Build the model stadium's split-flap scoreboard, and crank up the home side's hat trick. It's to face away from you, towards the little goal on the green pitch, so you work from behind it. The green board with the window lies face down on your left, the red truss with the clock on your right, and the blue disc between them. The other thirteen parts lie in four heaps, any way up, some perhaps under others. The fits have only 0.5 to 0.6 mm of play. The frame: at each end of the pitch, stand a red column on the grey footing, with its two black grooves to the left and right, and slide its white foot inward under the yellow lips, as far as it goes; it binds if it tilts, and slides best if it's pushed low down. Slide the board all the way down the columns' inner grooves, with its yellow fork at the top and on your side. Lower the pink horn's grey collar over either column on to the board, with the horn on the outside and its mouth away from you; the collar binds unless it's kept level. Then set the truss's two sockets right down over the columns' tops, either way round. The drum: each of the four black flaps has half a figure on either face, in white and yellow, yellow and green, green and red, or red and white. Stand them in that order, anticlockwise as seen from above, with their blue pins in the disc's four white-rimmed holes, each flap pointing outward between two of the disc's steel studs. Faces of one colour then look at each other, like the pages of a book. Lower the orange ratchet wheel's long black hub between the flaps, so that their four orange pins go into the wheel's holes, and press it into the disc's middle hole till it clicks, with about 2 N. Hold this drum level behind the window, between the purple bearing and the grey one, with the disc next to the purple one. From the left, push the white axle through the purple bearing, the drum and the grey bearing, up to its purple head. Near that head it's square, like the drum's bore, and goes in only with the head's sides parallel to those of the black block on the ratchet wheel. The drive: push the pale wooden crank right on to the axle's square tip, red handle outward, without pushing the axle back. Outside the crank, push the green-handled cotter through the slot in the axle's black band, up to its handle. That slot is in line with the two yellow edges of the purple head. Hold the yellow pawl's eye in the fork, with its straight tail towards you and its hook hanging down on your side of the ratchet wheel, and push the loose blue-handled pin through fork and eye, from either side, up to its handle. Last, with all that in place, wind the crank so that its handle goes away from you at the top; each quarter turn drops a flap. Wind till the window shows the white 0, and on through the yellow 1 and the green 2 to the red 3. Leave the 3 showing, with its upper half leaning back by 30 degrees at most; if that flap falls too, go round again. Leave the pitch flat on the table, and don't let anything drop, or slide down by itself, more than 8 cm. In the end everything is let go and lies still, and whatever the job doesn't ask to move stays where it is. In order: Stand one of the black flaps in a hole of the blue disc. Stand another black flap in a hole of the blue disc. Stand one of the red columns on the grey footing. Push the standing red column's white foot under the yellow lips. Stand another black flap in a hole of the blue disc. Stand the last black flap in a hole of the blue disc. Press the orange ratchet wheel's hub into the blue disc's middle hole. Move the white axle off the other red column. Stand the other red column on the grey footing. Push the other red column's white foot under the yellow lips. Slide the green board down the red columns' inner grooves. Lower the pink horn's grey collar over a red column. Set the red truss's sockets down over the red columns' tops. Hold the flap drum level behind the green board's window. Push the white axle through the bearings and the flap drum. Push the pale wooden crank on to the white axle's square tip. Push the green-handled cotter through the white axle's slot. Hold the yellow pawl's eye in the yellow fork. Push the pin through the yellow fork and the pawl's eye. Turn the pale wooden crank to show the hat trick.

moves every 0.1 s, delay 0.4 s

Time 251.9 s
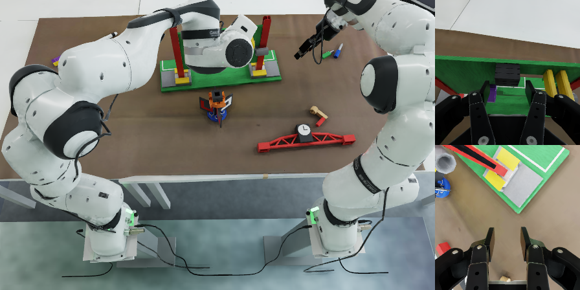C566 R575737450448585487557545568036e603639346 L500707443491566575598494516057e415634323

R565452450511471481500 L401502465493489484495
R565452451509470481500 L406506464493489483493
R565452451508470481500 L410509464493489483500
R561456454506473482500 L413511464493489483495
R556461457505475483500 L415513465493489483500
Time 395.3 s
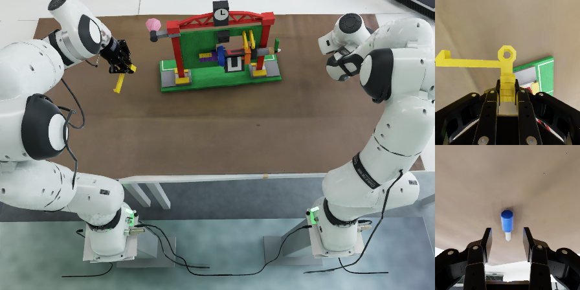C566 R625763478526587542414501551042e606644357 L418733429533594512516482597021e397630310

L574468463517511481490
L576472468519511480490
L578475472520511480490
L577480479520510480490
L577484484520509481490
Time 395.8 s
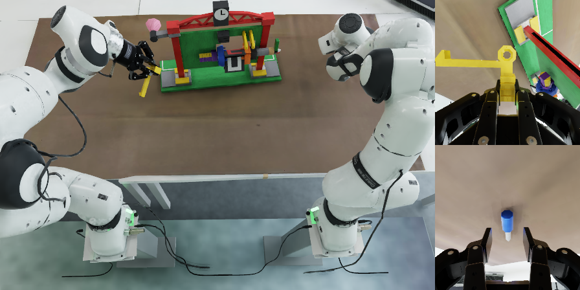C566 R625763478526587542414501551042e606644357 L447717415557580518526462589021e392632291

L573489491520508482490
L571495499520507483490
L569504510519505484490e527490549
L570509520519504485490e544490554
L573515530520503486490
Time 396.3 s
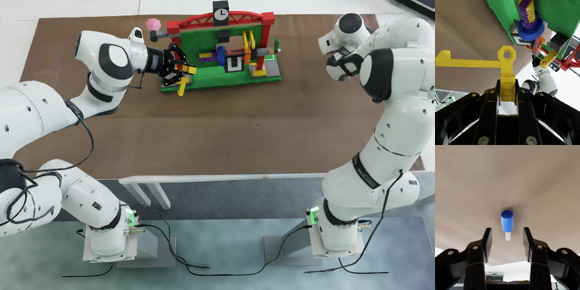C566 R625763478526587542414501551042e606644357 L479705408580555525524433570021e385633290

L577520535520503486490
L574524537519502487490
L570527537517501489490
L554526531513500492490
L541523525509500495490
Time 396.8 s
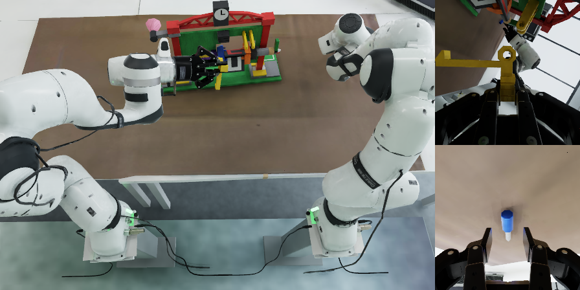C566 R625763478526587542414501551042e606644357 L506701409593524529508411546021e392631303

L524517515505500499490
L512511508
L505508503
L501507500
L500509499
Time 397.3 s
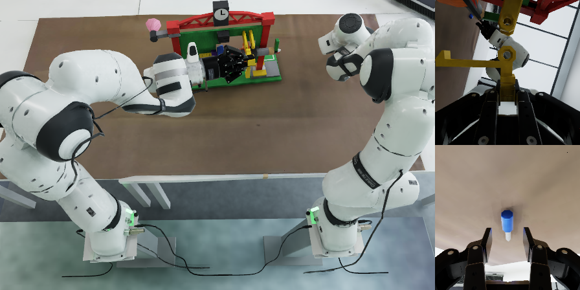C566 R625763478526587542414501551042e606644357 L527706420596503529495404527021e411632322

L500509499
L499509500
L499507500
L498505501
L498502501
